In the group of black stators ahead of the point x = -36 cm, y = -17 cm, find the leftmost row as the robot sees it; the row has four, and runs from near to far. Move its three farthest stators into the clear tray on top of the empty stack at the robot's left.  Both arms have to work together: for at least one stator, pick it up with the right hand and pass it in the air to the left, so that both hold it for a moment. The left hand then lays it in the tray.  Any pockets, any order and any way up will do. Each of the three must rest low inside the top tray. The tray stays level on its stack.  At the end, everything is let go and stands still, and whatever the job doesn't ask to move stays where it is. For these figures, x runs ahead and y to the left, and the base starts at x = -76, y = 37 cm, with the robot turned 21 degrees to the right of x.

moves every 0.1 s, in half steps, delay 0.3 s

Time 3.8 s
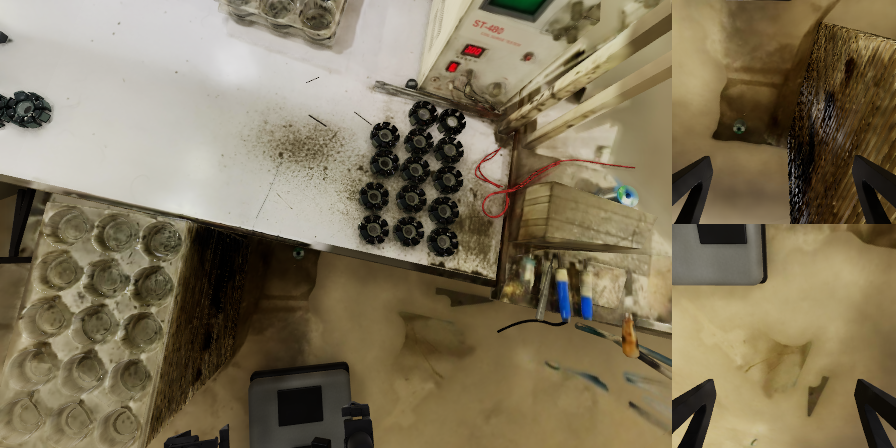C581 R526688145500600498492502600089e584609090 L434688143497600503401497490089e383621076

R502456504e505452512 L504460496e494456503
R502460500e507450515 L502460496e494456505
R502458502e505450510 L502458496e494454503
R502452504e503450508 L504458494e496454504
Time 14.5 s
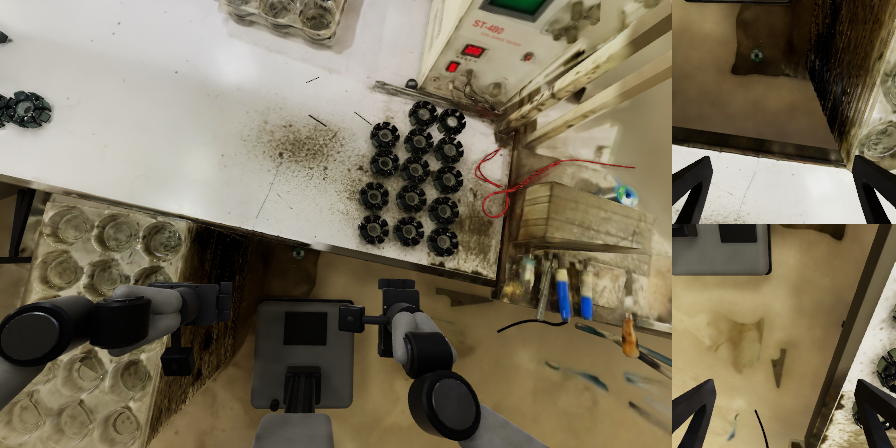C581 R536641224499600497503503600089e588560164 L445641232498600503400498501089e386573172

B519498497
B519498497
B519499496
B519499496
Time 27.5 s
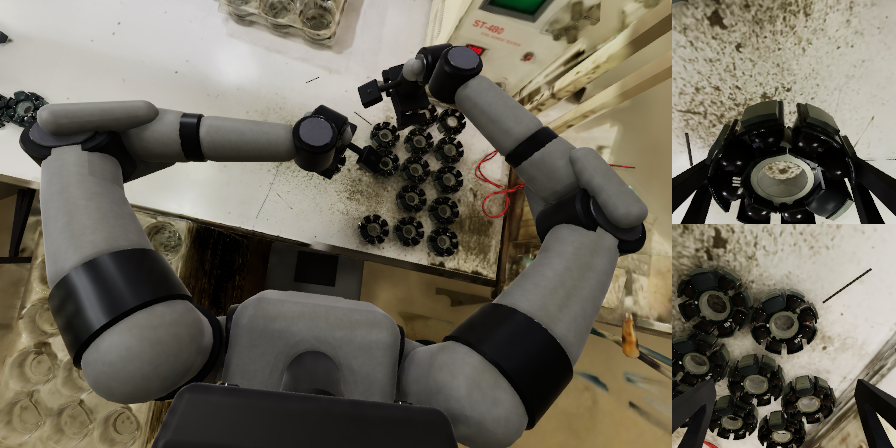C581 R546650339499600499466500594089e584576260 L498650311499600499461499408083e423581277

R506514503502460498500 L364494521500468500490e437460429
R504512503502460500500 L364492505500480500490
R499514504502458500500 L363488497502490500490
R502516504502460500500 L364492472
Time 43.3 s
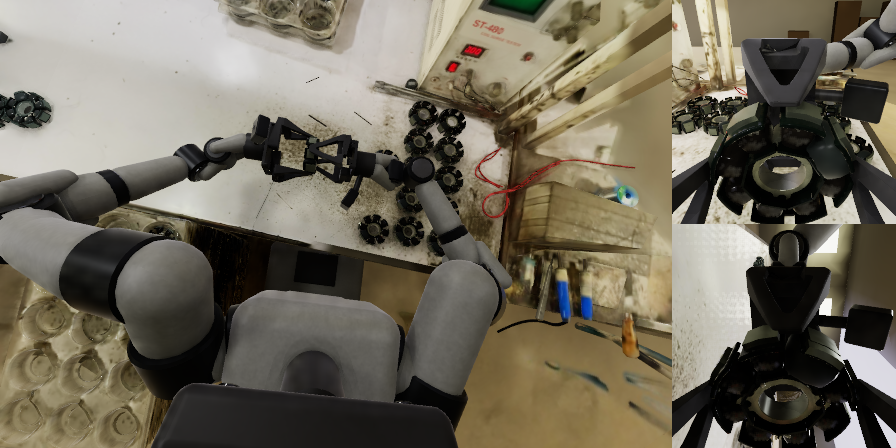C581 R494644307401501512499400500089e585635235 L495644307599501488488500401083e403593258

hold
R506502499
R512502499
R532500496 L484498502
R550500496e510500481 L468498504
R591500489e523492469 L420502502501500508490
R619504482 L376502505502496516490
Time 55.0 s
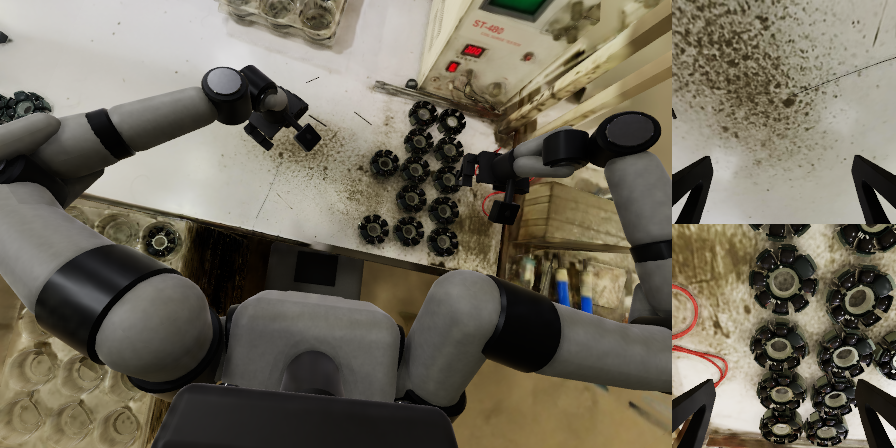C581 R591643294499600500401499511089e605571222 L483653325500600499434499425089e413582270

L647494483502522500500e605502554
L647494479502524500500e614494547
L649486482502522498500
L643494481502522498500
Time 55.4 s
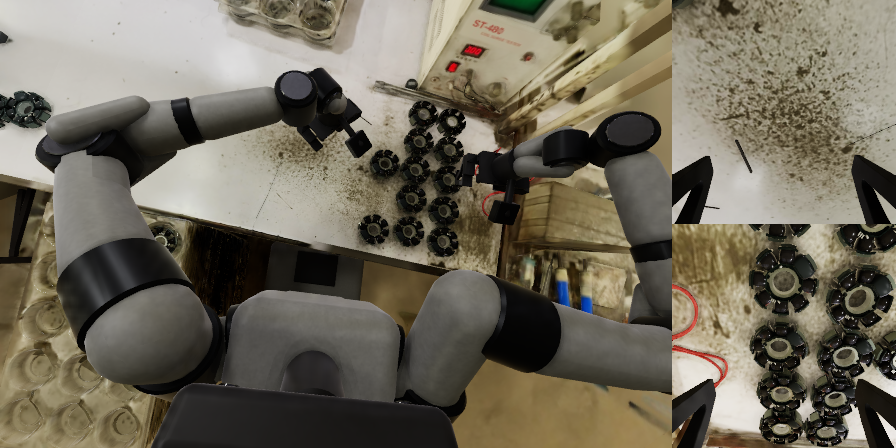C581 R591643294499600500401499511089e605571222 L511654323499600498424498435089e431588282

L633508480502522500500
L593530485502514500500e590502508
L559552485500506500500e564506500
L523554493
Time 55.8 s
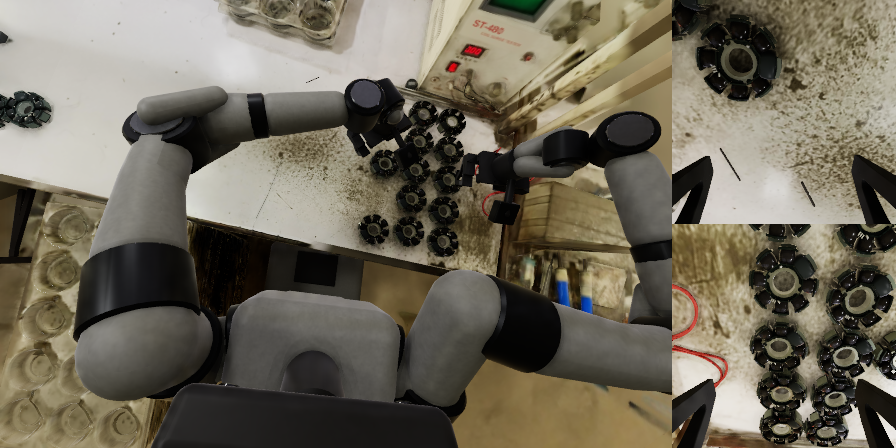C581 R591643294499600500401499511089e605571222 L538653320500600499416500446089e451590288

L512542501
L506536497
L502532498
L504520500
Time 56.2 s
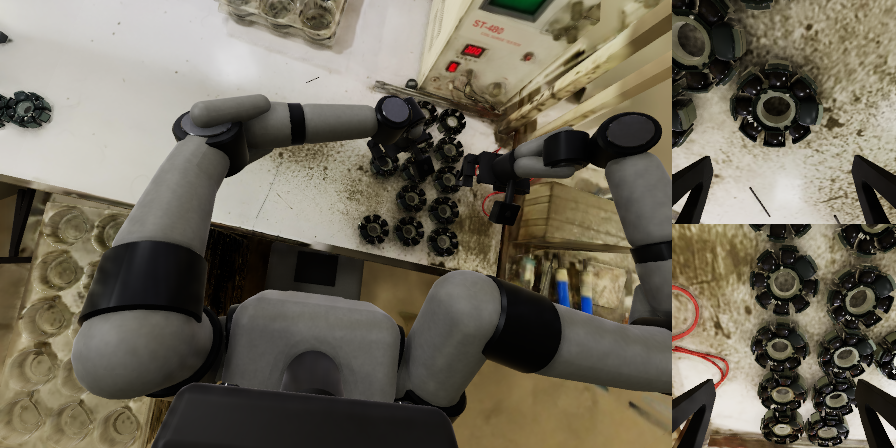C581 R591643294499600500401499512089e605571221 L546664319500600499415499448089e462592289

L504514502e510494499
L504506502e508490499
L504496500
L506492499
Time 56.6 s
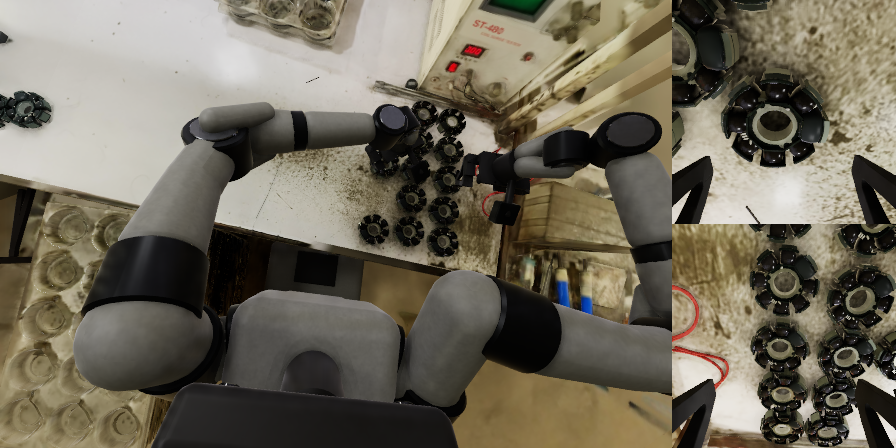C581 R591643294499600500401499512089e605571221 L545670319500600499415499448089e463595289

L506492499
L504494500
L502496500
hold
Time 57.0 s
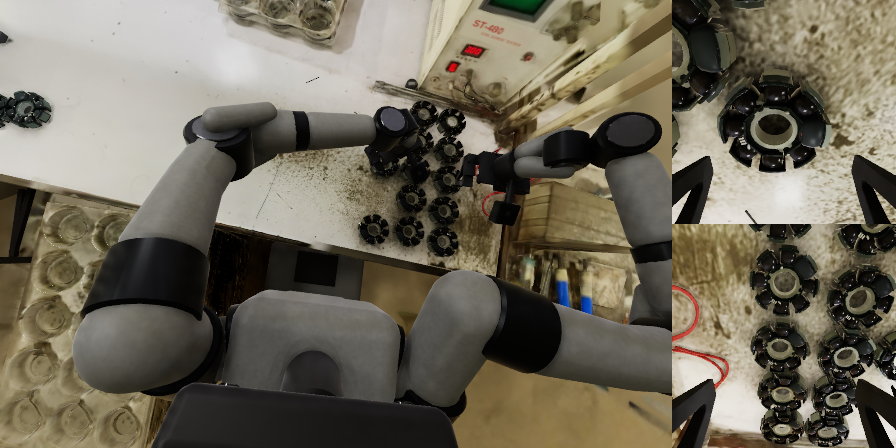C581 R591643294499600500401499512089e605571221 L545670318499600499414499448089e463594289

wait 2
L506508499
L512518497
L512522497
L508524497
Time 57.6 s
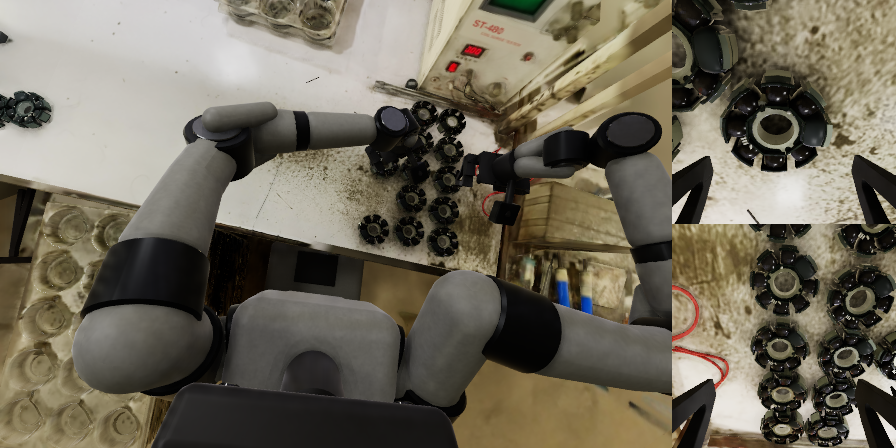C581 R591643294499600500401499512089e605571221 L546670319500600499414499448089e464594289

L500524500
L498522498
L498522500
L496522500
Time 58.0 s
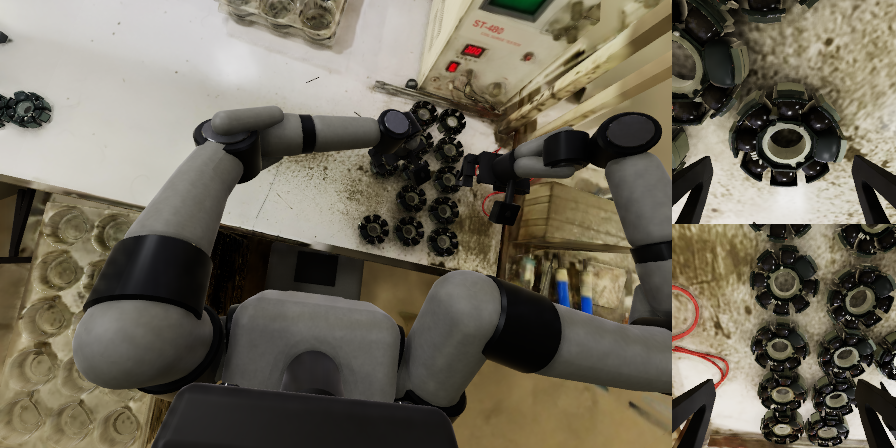C581 R591643294499600500401499512089e605571221 L548673318500600499415500448089e466596288

L496522500
L496522500
L498520500
L498520498
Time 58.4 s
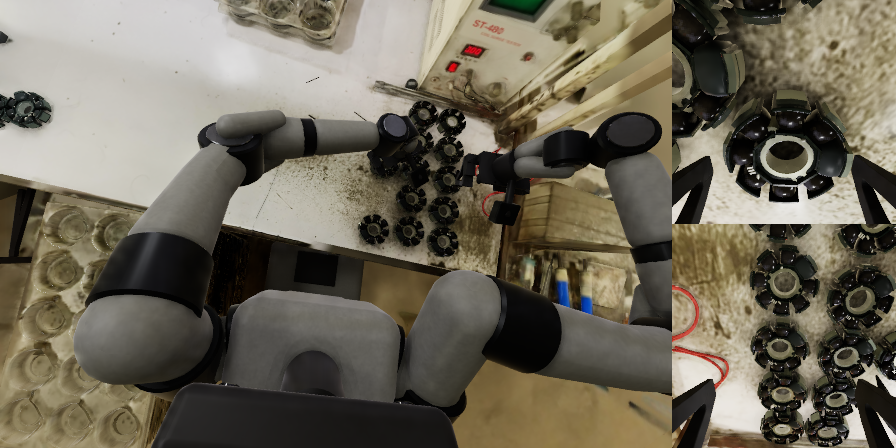C581 R591643294499600500401499512089e605571221 L548677318500600499414500448089e467598288

L498516500
L498514500
L496508500
L498506500
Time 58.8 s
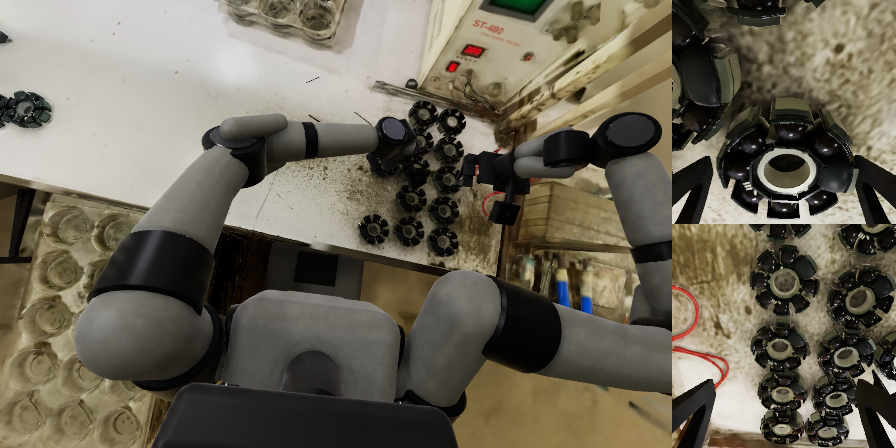C581 R591643294499600500401499512089e605571221 L548680318500600499414500448089e467599288

L496504500
L496504500
L496504500
L496504500
L498504500
hold
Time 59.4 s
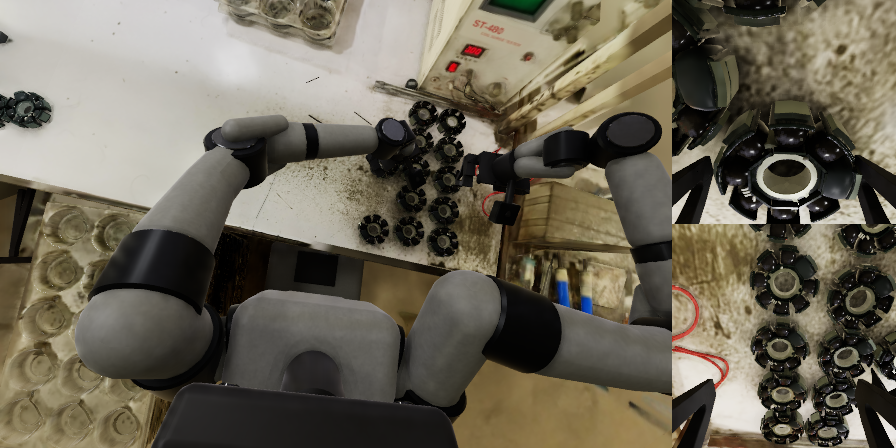C581 R591643294499600500401499512089e605571221 L548680318500600499414500448089e468600288

hold
hold
hold
hold
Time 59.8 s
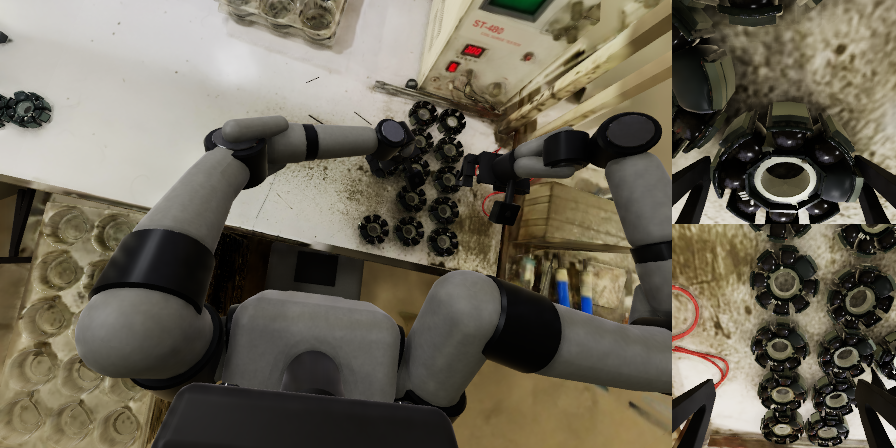C581 R591643294499600500401499512089e605571221 L548681318500600499414499448089e468600287

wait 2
L500498500500500500460
L500498500500500500460
L500498500500500500460
L500498500500500500460
L500498500500500500460
hold
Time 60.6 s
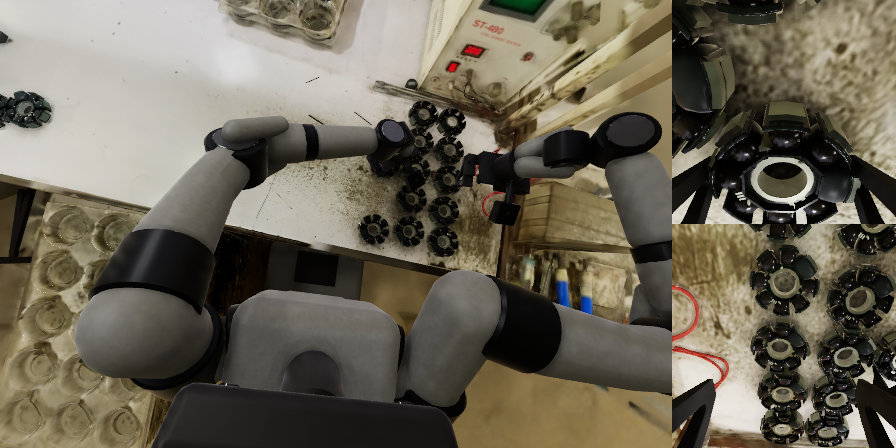C581 R591643294499600500401499512089e605571221 L548681318500600499414500448083e468600287

hold
L500494500
L500490500
L500474500
L500458498
L498406502
L495364507
L462356517502494500490
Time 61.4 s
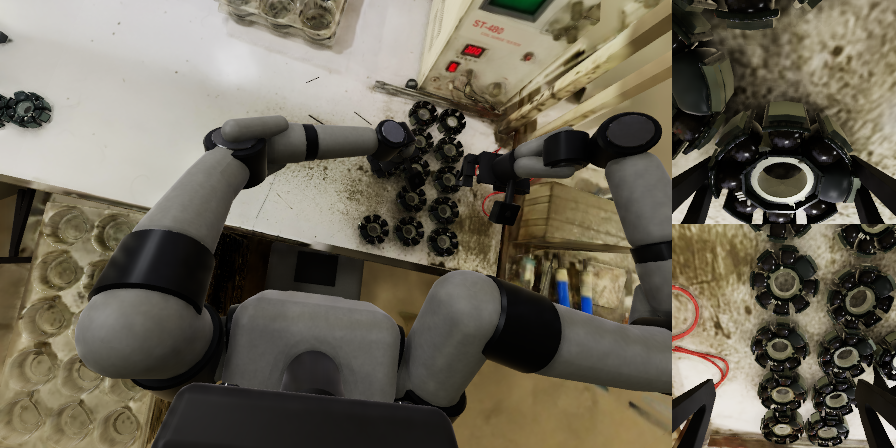C581 R591643294499600500401499512089e605571221 L548679317499600499414499450083e466597288

L426376519502490500490
L378430523500472502490
L357462530500458502490
L350486527500454502490e393456469
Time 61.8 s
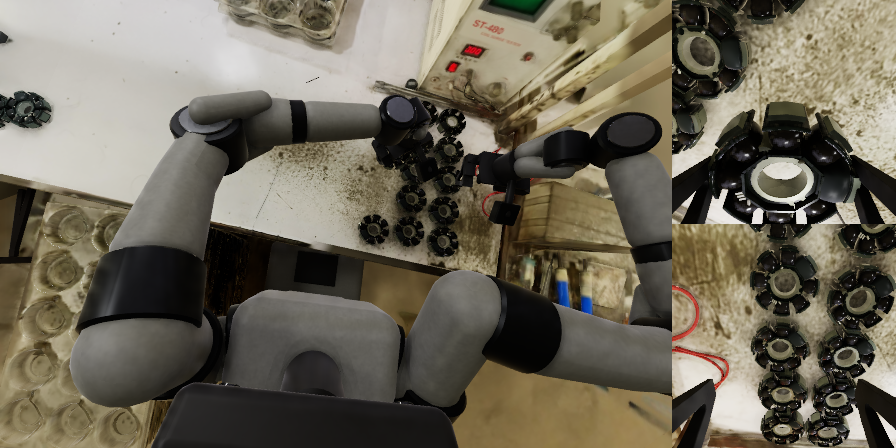C581 R591643294499600500401499512089e605571221 L543654317500600499414500448083e457587288

L352492527500454500490e399458462
L354490526502454500490
L354488526502454500490
L353488518500454500490
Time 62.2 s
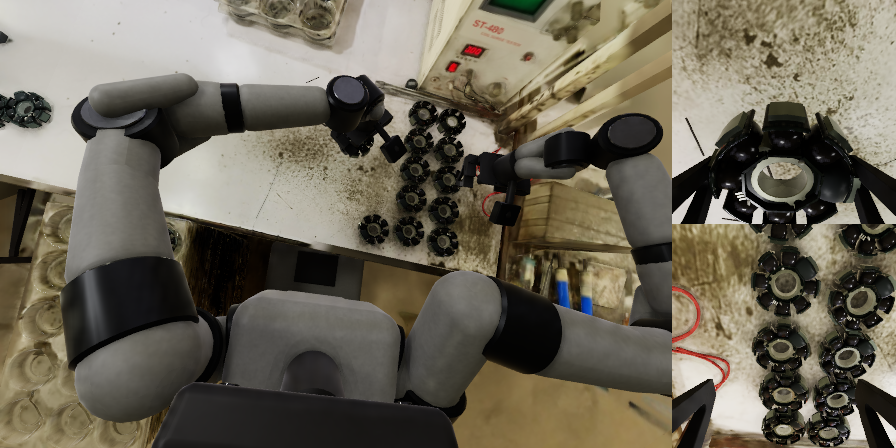C581 R591643293499600500401499512089e605571221 L515651321500600498433498426083e437578284

L356490512500454500490
L355490504502452500490
L356490496502452500490
L357488486500462500490
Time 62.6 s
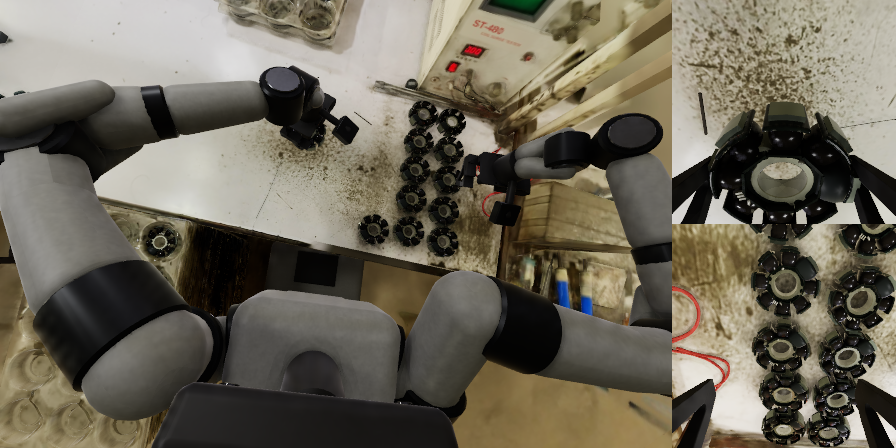C581 R591643293499600500401499512089e605571221 L486651325499600498460498409083e420573273

L356488480502470500490
L359488469502484498490e441466399
L360492457500492498490e452464393
L360494445
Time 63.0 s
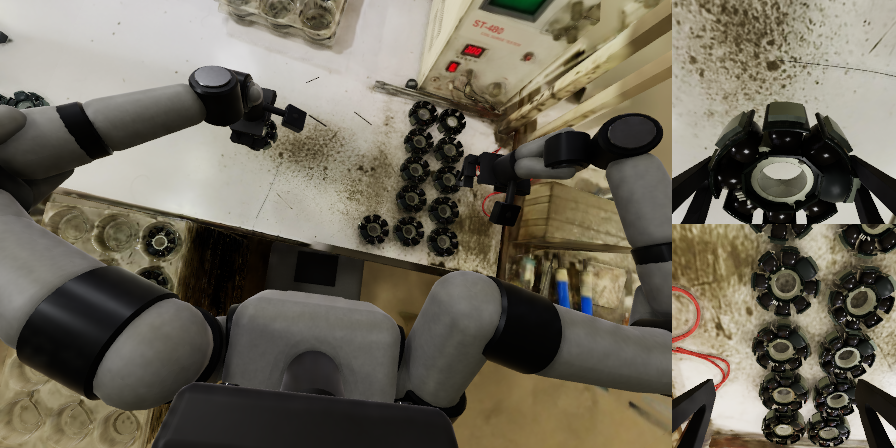C581 R591643293499600500401499512089e605571221 L457650322499600499485499401083e407567258

L362492441
L369488434
L372488429
L373488423
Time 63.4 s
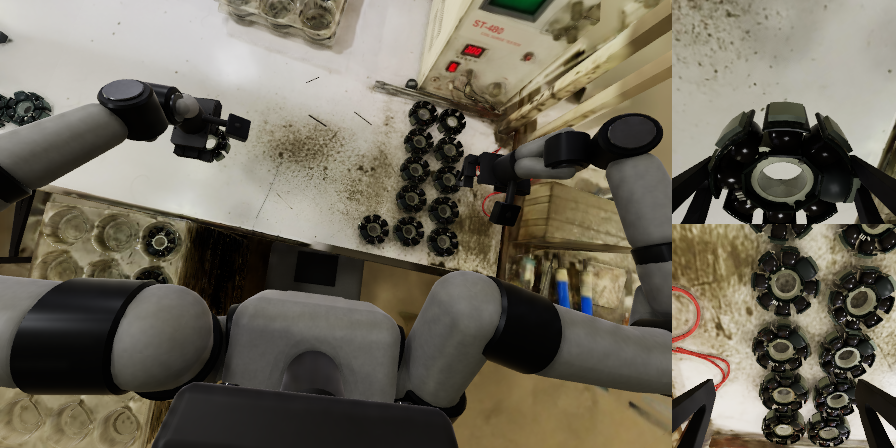C581 R591643293499600500401499512089e605571221 L431650311501600498488498401083e400560238

L373488421
L375486417
L377486417
L378488414
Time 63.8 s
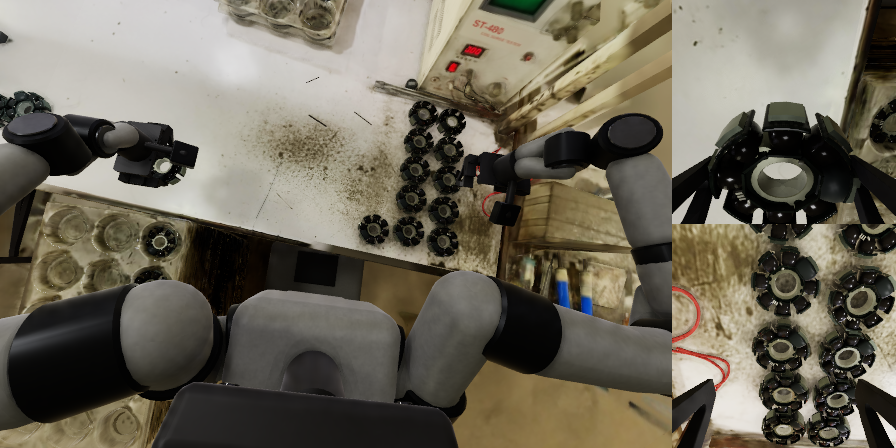C581 R591643293499600500401499512089e605571221 L408650295502600498487498401083e401553220

L380490414
L387494417
L392496423
L418512442
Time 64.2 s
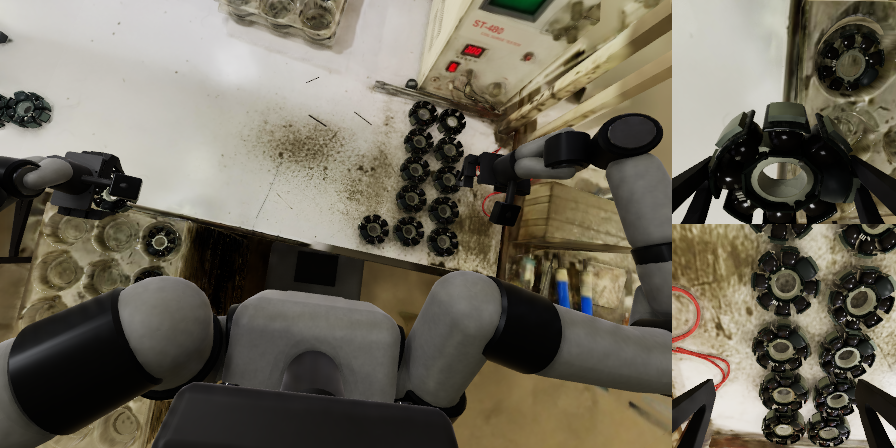C581 R591643293499600500401499512089e605571221 L385649278501600499487499401083e405549210

L440526457e495498527
L475538481e492504531
L494544497
L501536508
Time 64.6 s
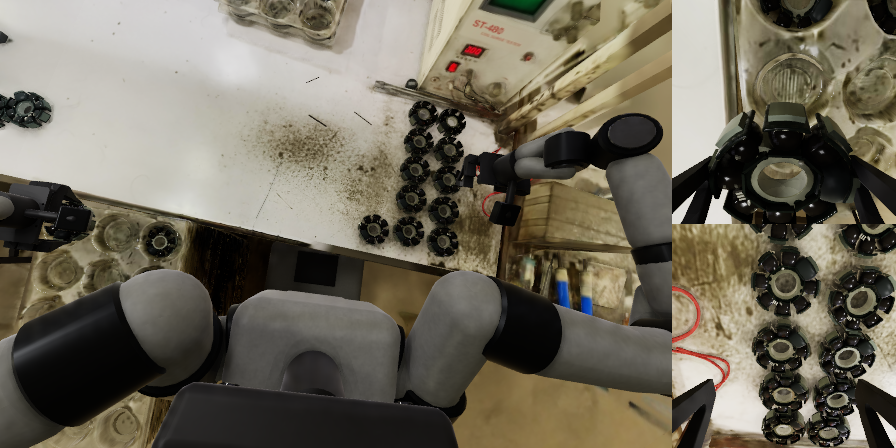C581 R591643293499600500401499512089e605571221 L367652265500600499489499401083e405548210

L497528506
L496518502
L494510503
L495502505
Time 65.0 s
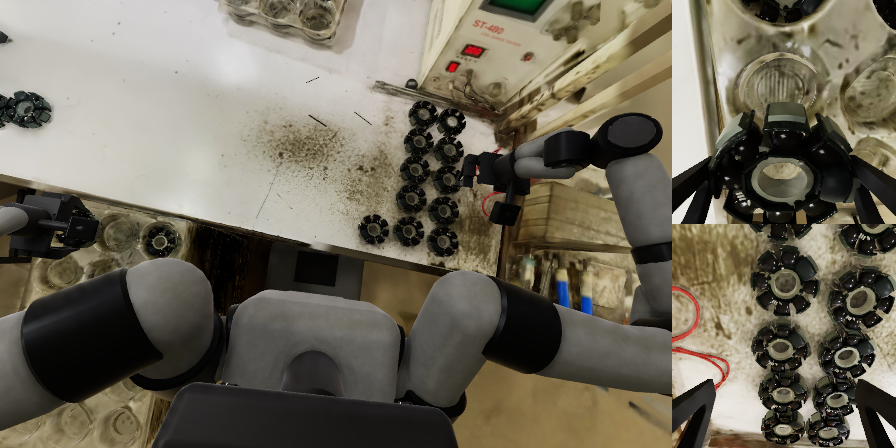C581 R591643294499600500401499512089e605571221 L367660264501600498488499401083e404550215

L495496505
L494494503
L494496503
L496496502
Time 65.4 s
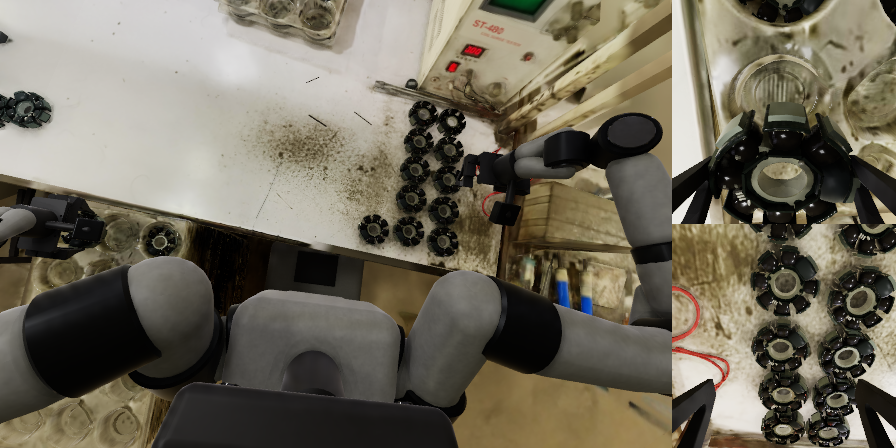C581 R591643294499600500401499512089e605571221 L367662264501600498488498401083e403551217

L496494502
L496496502
hold
L498496502
L498496502
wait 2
L503504496
L507510491
L507516489
L509522491
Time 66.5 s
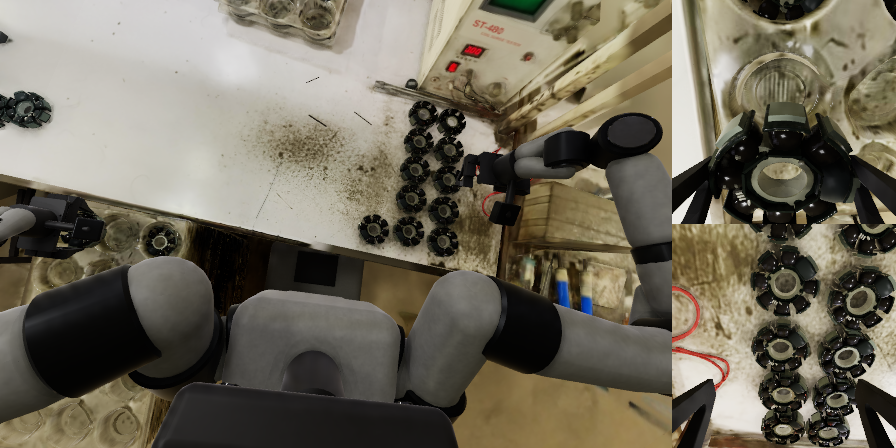C581 R591643294499600500401499512089e605571221 L366662264500600499488499401083e403551217

L505532495
L504542498
L501544494
L503542492
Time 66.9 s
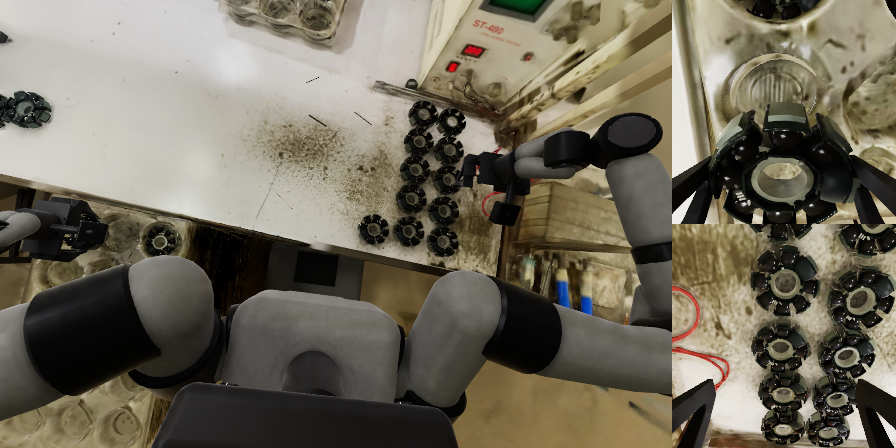C581 R591643294499600500401499512089e605571221 L367666263500600500489500401083e402552218

L503536494
L501530496
L501526496
L503522496
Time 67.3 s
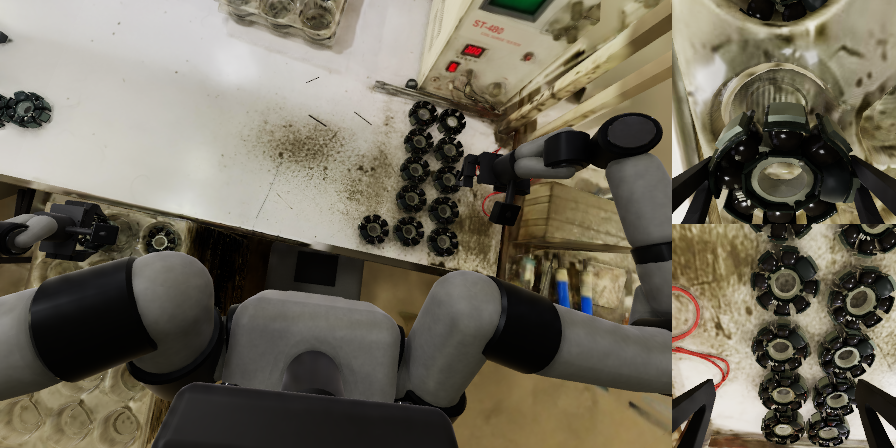C581 R591643294499600500401499512089e605571221 L367674263500600499488499401083e400556223

L503520494
L501520494
L499520494
L501518496
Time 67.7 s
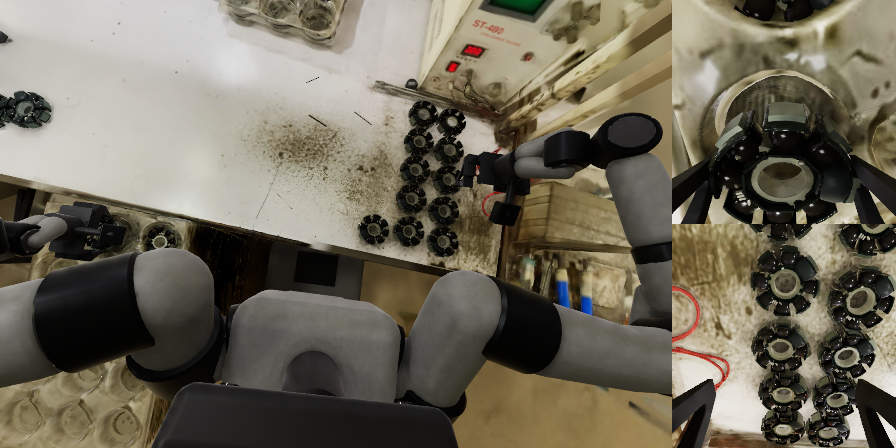C581 R591643294499600500401499512089e605571221 L367678264500600500488500401083e399558226

L503518496
L503520496
L501520496
L501518496
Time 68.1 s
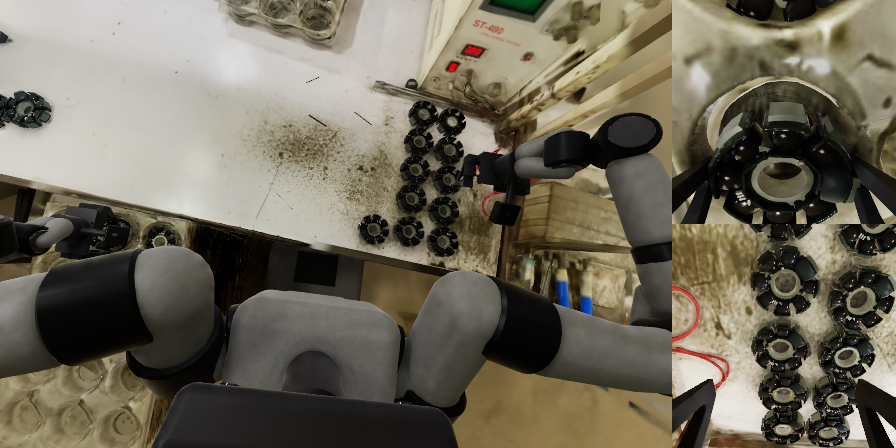C581 R591643294499600500401499512089e605571221 L367681264500600500488500401083e399560228

L501516496
L501514496
L503512496
L504510498
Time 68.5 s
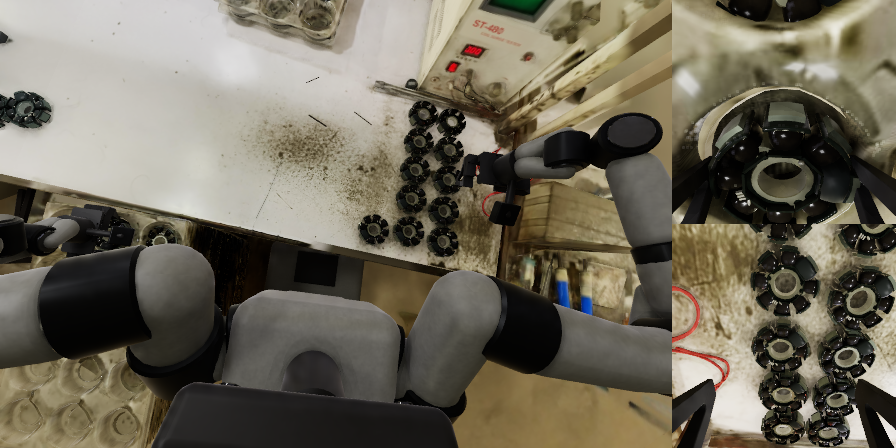C581 R591643294499600500401499512089e605571221 L367685264500600499488499401083e398563230

L501506496
L501502496
hold
hold
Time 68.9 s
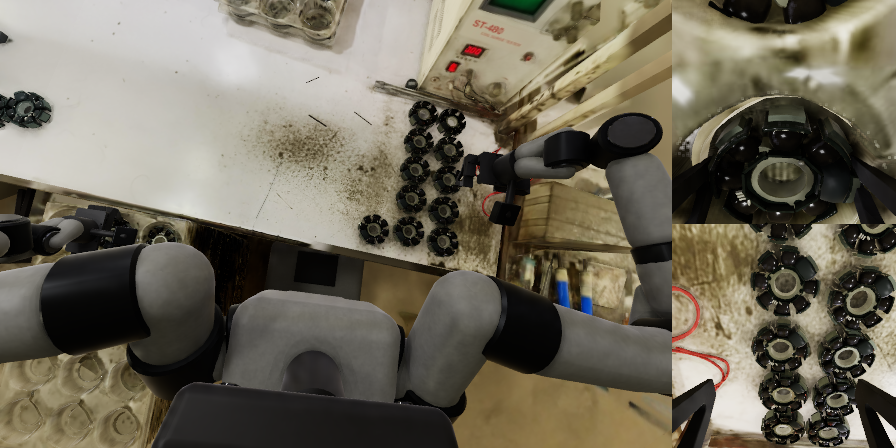C581 R591643294499600500401499512089e605571221 L367687264500600499487499401083e398564232

L501500496
L501500496
hold
hold
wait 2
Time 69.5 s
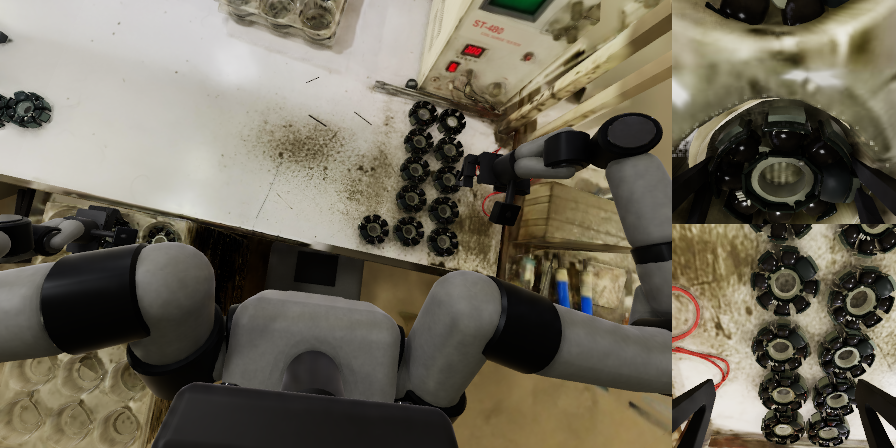C581 R591643294499600500401499512089e605571221 L367687263500600499488499401083e398564232

L500498498500500500514
L500498500500500500508
L500498500500500500508
hold
hold
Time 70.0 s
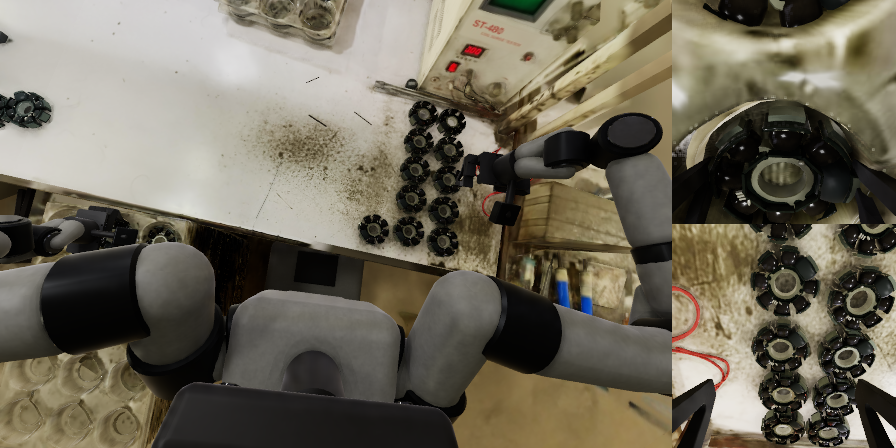C581 R591643294499600500401499512089e605571221 L367687263500600499488499401086e398564232

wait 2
L500494502
L501490506
L503482506
L502474504
L503466506
L504464503
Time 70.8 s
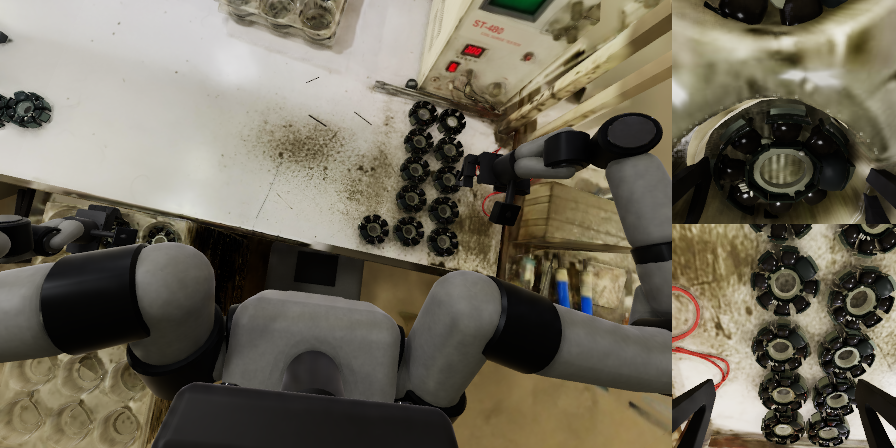C581 R591643294499600500401499512089e605571221 L367686263500600499488499401089e398563231

L502452504
L502440502
L504420500
L509406493
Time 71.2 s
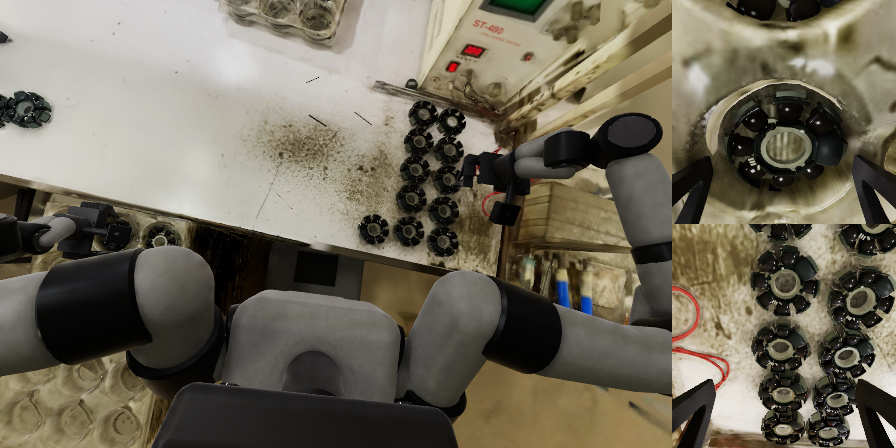C581 R591643294499600500401499512089e605571221 L367680264500600498489498401089e399559226

L526406479
L538414467
L545432460
L545444454
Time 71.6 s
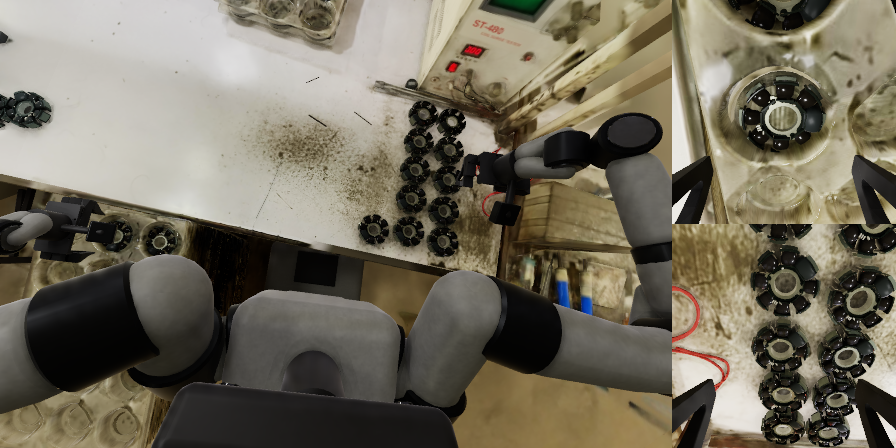C581 R591643294499600500401499512089e605571221 L370663263500600499489499401089e404551215

L538460461
L527470471
L512484482
L503494492
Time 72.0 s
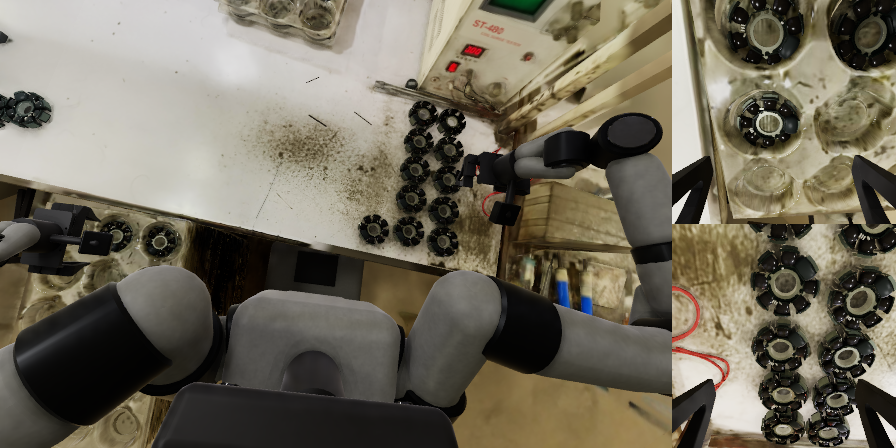C581 R591643294499600500401499512089e605571221 L379652256501600500489500401089e411544201

L501500494
L501500494
L501500494
L501500494
